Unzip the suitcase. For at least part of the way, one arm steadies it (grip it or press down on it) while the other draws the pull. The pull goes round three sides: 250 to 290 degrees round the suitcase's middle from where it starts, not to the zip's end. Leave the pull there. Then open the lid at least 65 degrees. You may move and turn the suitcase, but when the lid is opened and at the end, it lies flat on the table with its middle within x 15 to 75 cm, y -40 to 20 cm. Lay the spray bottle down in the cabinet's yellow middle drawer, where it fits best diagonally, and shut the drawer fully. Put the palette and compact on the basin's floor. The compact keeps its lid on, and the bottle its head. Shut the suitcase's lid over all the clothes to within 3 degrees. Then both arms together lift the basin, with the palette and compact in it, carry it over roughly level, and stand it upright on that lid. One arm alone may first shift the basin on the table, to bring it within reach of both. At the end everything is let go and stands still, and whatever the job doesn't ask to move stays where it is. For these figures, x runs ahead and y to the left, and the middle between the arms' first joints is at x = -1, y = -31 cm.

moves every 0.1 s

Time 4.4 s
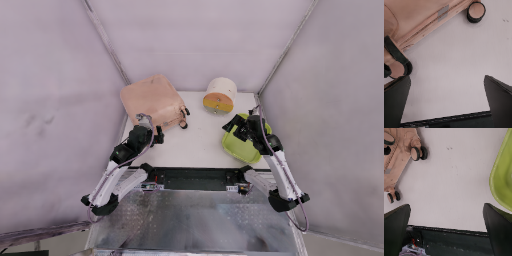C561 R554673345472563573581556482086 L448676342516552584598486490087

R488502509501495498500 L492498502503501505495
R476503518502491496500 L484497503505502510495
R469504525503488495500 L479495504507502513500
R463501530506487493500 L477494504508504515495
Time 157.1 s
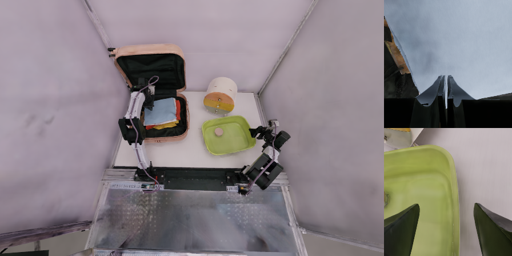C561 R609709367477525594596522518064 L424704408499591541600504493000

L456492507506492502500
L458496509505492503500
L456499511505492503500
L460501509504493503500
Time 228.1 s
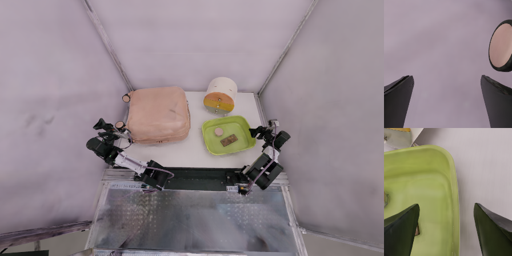C561 R609709367477525594596522518064 L381667357497504600522597497079

L520461523492491466495
L527479519489491467494
L530492514487491470500
L529500509486490474500
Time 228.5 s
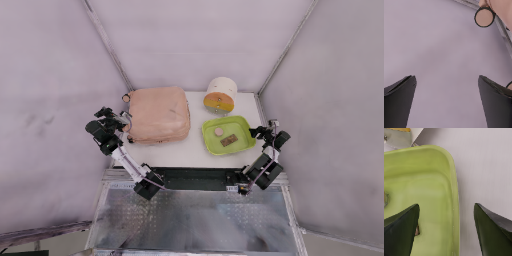C561 R609709367477525594596522518064 L392654366497511599545589491073

L531505505485491477500
L533504501485492481500
L535503499486493483500
L522503496489493488500
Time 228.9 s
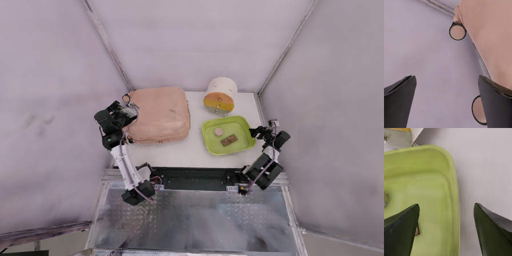C561 R609709367477525594596522518064 L406653369500525597560578480073

L523504494490493490495
L526504492489493491495
L536501492489495491500
L527497493493496493500
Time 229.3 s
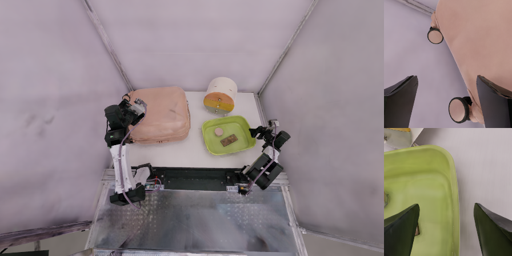C561 R609709367477525594596522518064 L418654369503535593566570472069

L522499491493493493500
L523502490492492493500
L535500490492494493500
L526497492495495494500
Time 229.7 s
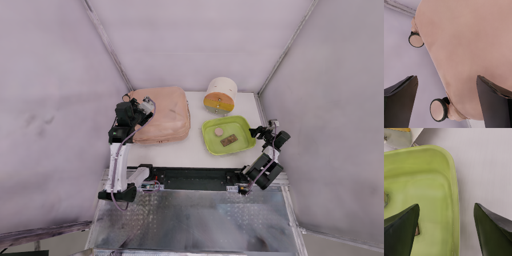C561 R609709367477525594596522518064 L430655367506544590569563465069

L521498491496491493495
L521499492496489492495
L533498492496491491500
L525496494498492492500
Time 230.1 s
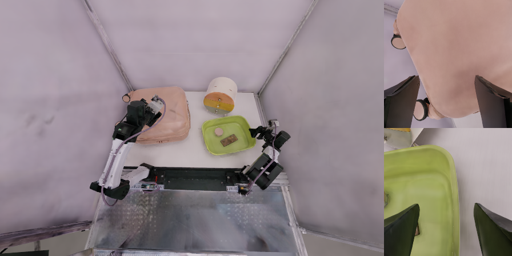C561 R609709367477525594596522518064 L441656365507550587573557462065

L521497495500489491500
L522498495501488490500
L533498495501488488500
L525497498501490490500
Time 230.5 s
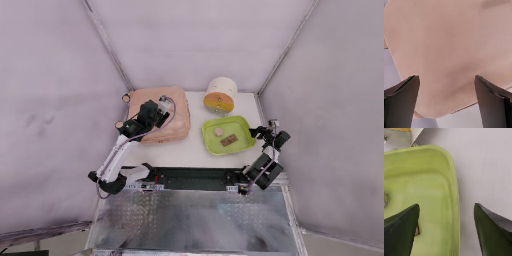C561 R609709367477525594596522518064 L452658363506552585578550463065

L523498499502488489500
L524499498502487487500
L533499497502488486500
L526498498502490488500
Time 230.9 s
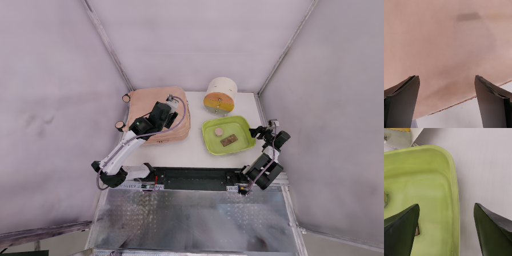C561 R609709367477525594596522518064 L463661362506553585585542468065

L524500499502488488500
L525502498503487487500
L534503496503488485500
L526502498503490488500
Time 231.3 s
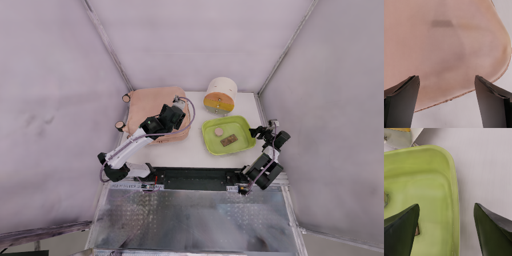C561 R609709367477525594596522518064 L473664361505554584590533473065

L524503499503489487500
L525502499503487486500
L534505497503487485500
L527503499503490488500
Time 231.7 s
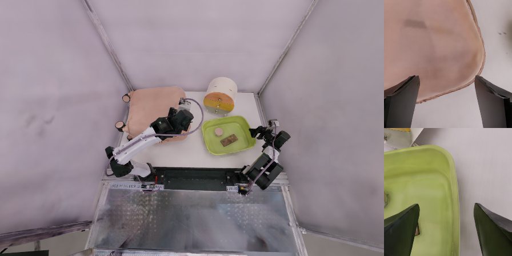C561 R609709367477525594596522518064 L484668359504554584595524480065

L524507499503489488500
L523508498503488487500
L531511496503487486500
L526509498503490489500
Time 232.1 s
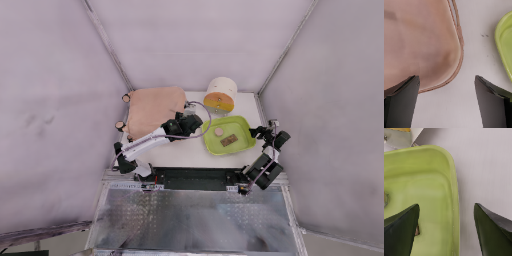C561 R609709367477525594596522518064 L493674357503555584598515487065

L525510499503489489500
L523509498503488488500
L529513497503487486500
L523510498503490490500
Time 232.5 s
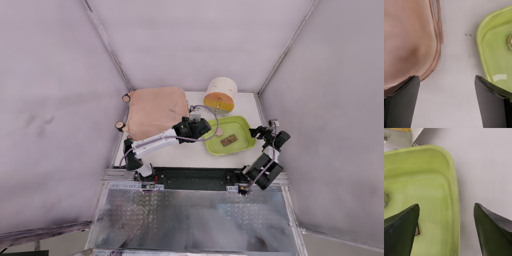C561 R609709367477525594596522518064 L502681355502555583600506494065

L521513498503489490500
L521513498504488489500
L525517496504487488500
L519514498503490491500
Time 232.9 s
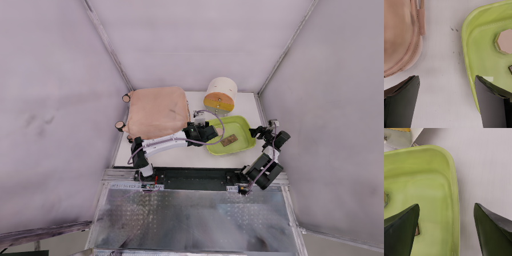C561 R609709367477525594596522518064 L511688352500556583600497502065

L517516498503489491500
L517516498504488491500
L520520497504488491500
L516518497504490493500
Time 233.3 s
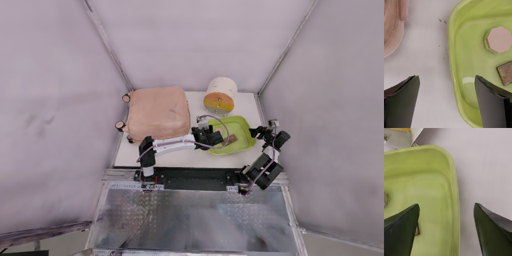C561 R609709367477525594596522518064 L518697350497557582599490511065

L510516498504491495500
L505509500504491495500
L504508501505492496500
L503508501504493497500
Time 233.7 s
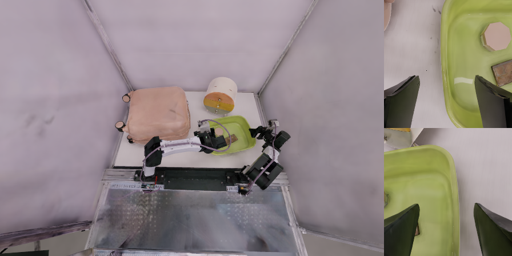C561 R609709367477525594596522518064 L522703349495558582597484517065

L502506501504494498500
L501503502504495499500
L500501502504496499500
L500500502504496500500
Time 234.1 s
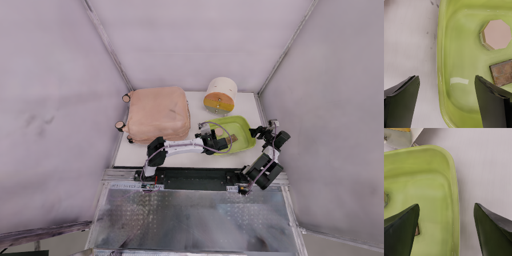C561 R609709367477525594596522518064 L523707348494558581596481521065

L499500502505497500500
L499501502505497501500
L498500503504497502500
L497498504504498502500
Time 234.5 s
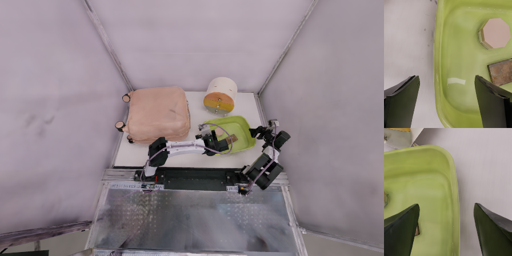C561 R609709367477525594596522518064 L525709347493558581595479523065

L495496504504498502500
L494493504504499502500
L494493504504499502500
L494493504504499503500
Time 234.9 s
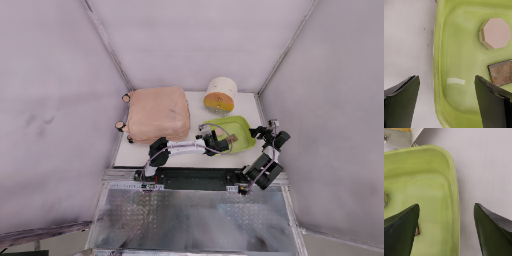C561 R609709367477525594596522518064 L525709347493558581595479523065

L494493504504499503500
L494493504504499503500
L494493504504499503500
L494493504504499503500
L495493504504499502500
L496494503503500502500
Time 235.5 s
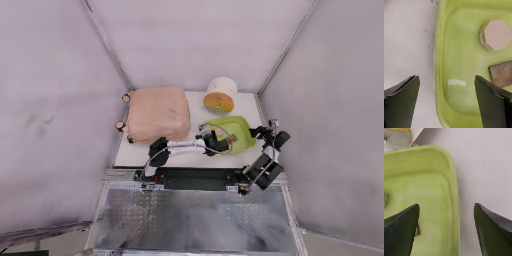C561 R609709367477525594596522518064 L524709347492557582595479524065

L496494503503500502500
L496494503503500502500
L496494503503500502500
L496494503503500502500
L496494503503500502500
L496494503503500502500
L496494503503500502500
L497495502503500502500
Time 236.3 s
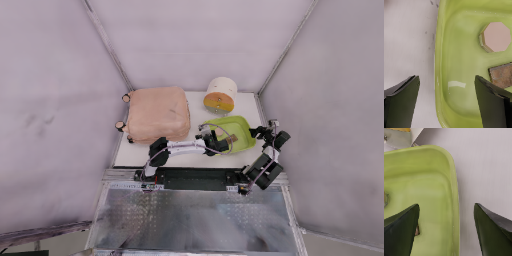C561 R609709367477525594596522518064 L524708348492556583595479524065

L497496501
L498497500
L498497500
L498498500
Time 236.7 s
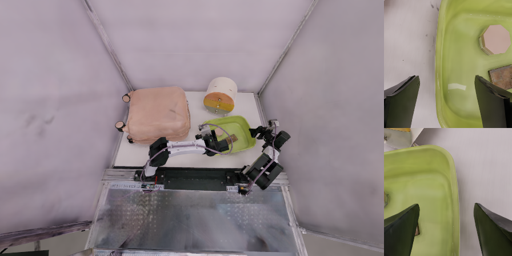C561 R609709367477525594596522518064 L524708348491554583595480524065

L498498499
L499498499
R498511508500499500500 L499511505500499501500
R496520514500497500500 L500521510
R494526518500496500500 L500529514
R496520513 L499528511
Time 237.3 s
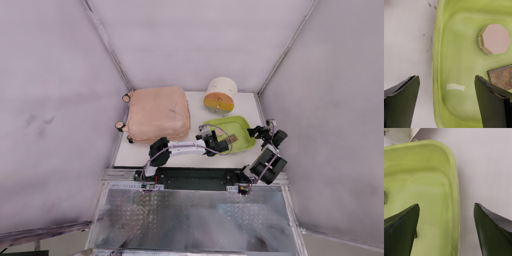C561 R607715371473526593595525521064 L525711349492554584595479523065

R499514509502500498495 L498529511499499502494
R501510507503501497495 L498524510499499501494
R500514506 L498524508499499501495
R499515504 L497525507
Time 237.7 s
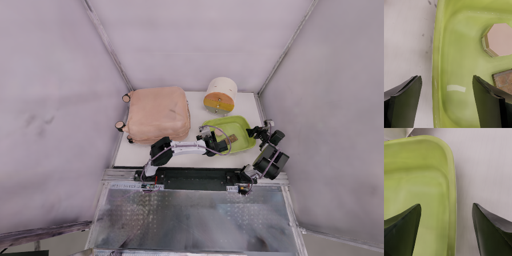C561 R607719372473525593595523522060 L525716351491554584595479523059

R499512504 L496523507
R499507503 L496519506
R499507503 L495517506
R499508503 L495518506
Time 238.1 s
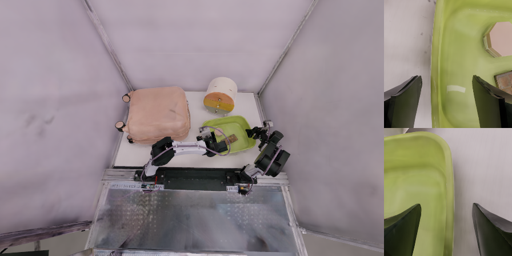C561 R607721373473525593595522522060 L526718351492554584595478523059

R499510502 L494520506
R498510501 L494519506
R498506501 L495516505
R498504501 L495513505
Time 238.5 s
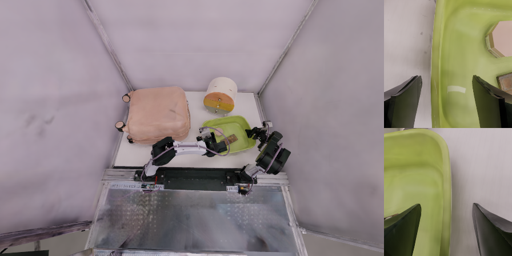C561 R607723374473525593595522522060 L526720352492554584595478523059

R498504500500500500460 L495512504498499502460
R498504500500500501460 L494512504498499502460
R497504499499500501460 L494512504498499502460
R495507498498500502478 L499510504499499499479
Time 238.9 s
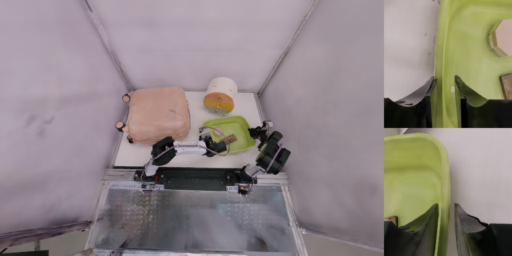C561 R608722374474523594595520522011 L524721352490554584595481523009

R496508498498500502484 L499509504499499499485
R496510497497500502500 L500509504
R494509496497499502500 L499508503
R493510496497499502500 L498508503
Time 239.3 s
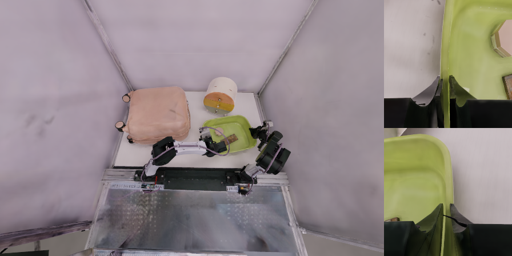C561 R609722375475523594596520520005 L525721352490554584595481523003

R493509496497499502497 L498508503
R493509496497498502497 L498508503
R493509496497498502497 L498508503
R493509496497498503497 L498508503
R493509496497498503497 L498508503
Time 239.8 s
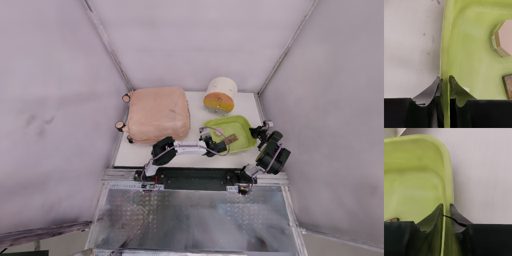C561 R609722375476523594596520520004 L525722352491554584595481523003

R493509496497498503497 L498508503
R492509495497498503497 L498507503
R492509495497498503497 L497507502
R494496498500497501497 L501492499500498498498
R497483501502496500497 L504476496502498497498
R495474496502496499497 L502467492502498497498
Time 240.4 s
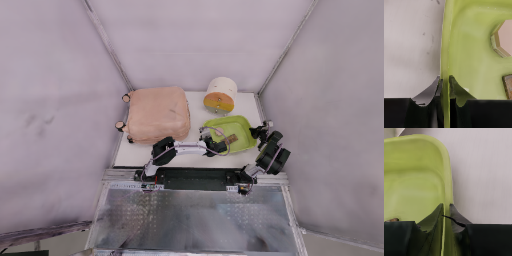C561 R609721375477524594596520519004 L525721351490554584595481523003

R493465492503496499498 L500459490503498497498
R488449493503495499498 L494446493503498496498
R483440495503495500498 L489434496504499496498
R484450498503495501498 L490440498504499496497
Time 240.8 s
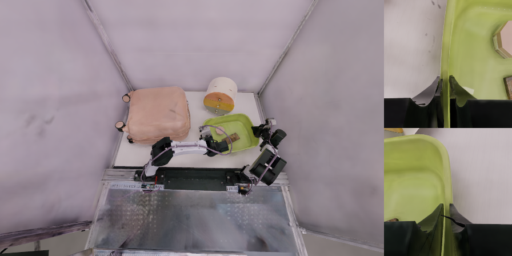C561 R608710373478523595597517518004 L524712350489554584595480525003

R486467499502495502498 L491454498503500497497
R488485500501495503498 L494470498502500498497
R491492501500495502498 L497478499502500498497
R492490502501495502498 L498478500502500497498
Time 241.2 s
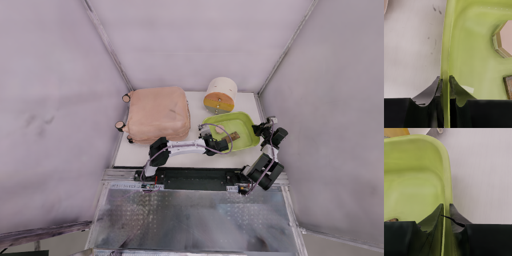C561 R607706372478523595597517518004 L523708349489554584595480525003

R492490502502495502498 L498478500503500497498
R492489502502495502498 L498477500503500497498
R492488503502495501498 L498477500503500497498
R492488503502495501498 L498477500503500497498
R492488502502495502498 L498477500503500497498
R492488503502495502498 L498477500503500497498
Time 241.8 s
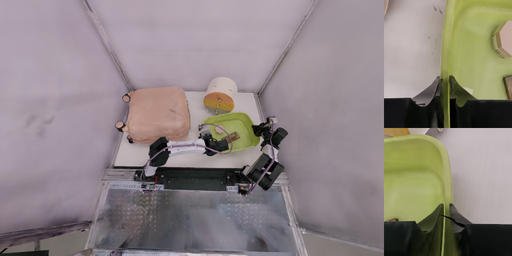C561 R607707372478524595597518518004 L523708349489554584595481524003

R492488503503495501498 L498478501503499497498
R493487503503495500498 L499480502503499497498
R494486503504495500498 L500484502503499496498
R495486503504496499498 L501486502503499496498
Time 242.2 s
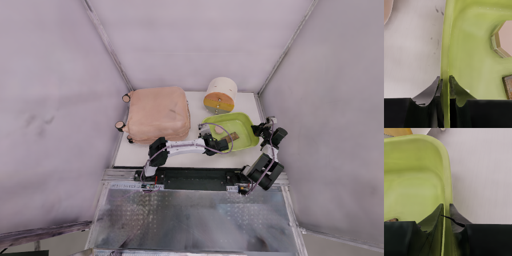C561 R606707372477524594596520518004 L522706348489554583595482524003

R496486503504496499498 L502487502503499495498
R496486503504496499498 L502487503503499495498
R496486503504495499498 L502487502503499495498
R496486503504495499498 L502487502503499495498
R496486503504495499498 L502487502503499495498
R496486503504496499498 L502487502503499495498
R495486503504495499498 L502487502503499495498
R496487503504496499498 L502487503503499496498
R496488503504496499498 L502489503503499496498
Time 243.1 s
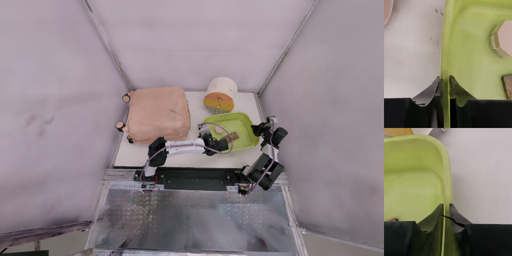C561 R606707372476524594596521519004 L522705348490554584595481524003

R496488503504496498498 L502491503503499496497
R497489503504496498498 L502492503503499496497
R497489503504496498498 L502492503503499497497
R497489503504496498498 L502493503503499497497
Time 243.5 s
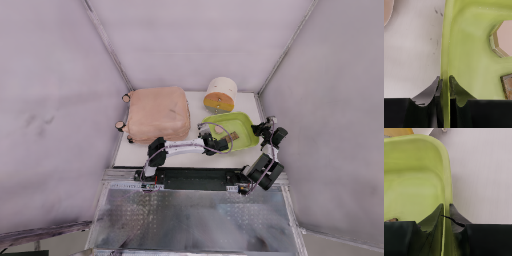C561 R606706372476524594596521519004 L522704348490554584595481524003

R497489503504496497498 L502494503503499497497
R497489503504496497498 L503494503503499497497
R497490503504496498498 L502494503503499497497
R497490502503497498498 L502495503503499497497
R497490502504497498498 L502495503502499497497
R492470502504497498498 L497477504502499497497
R487449502504497498498 L491458505503499497497
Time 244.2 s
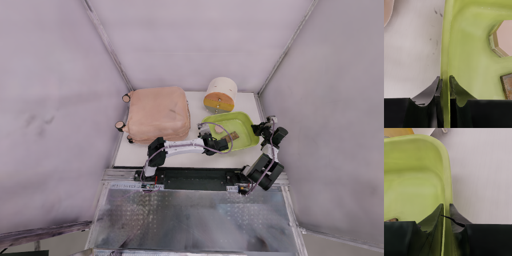C561 R605704372476523594596521520004 L522702348490554584595480524003

R482430502504497498498 L486441506503499497497
R479423501503498498498 L482435507502499498497
R478432499 L480438507
R479444497 L479443508
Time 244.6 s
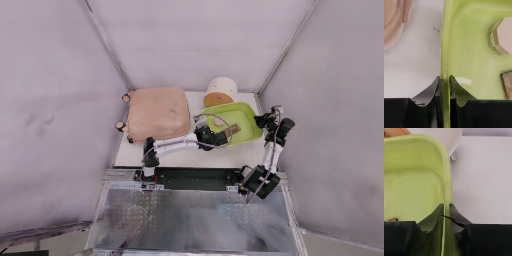C561 R601679374475518595596516522004 L517681349492551585594476523004

R475451498497499502498 L474449509
R470453498497500502498 L470452511
R462457501497500503498 L461457514
R456458502498501503498 L455460516
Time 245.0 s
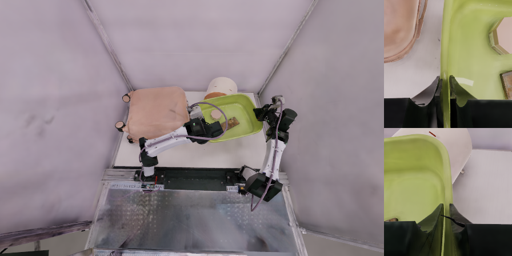C561 R592662376475518595596516522004 L509664351492551586594476523004

R452461503498501503498 L450464518
R450462504499502504498 L448467520499500502497
R453467504499502504498 L451474521
R457473506499502504498 L455480522
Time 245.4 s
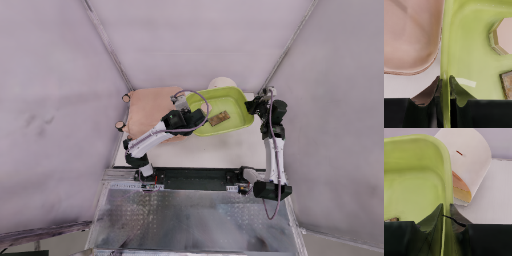C561 R576651379474517595596518523004 L492652354493551586594475523004

R465479506499502504497 L464488521
R467485507499503503497 L467496522499501501497
R466487508499504503497 L465499523
R467487507500504503497 L466499523
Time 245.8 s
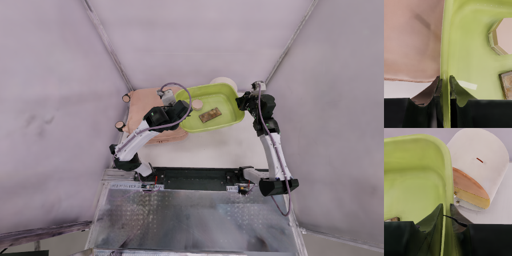C561 R562648382473519594595519523005 L479649358493553585594475523004

R466487507501504504497 L465499525
R467488508501505504497 L466501527502502502497
R468488508502505504497 L468503528503502501497
R467486510503505504497 L466501529504501502497
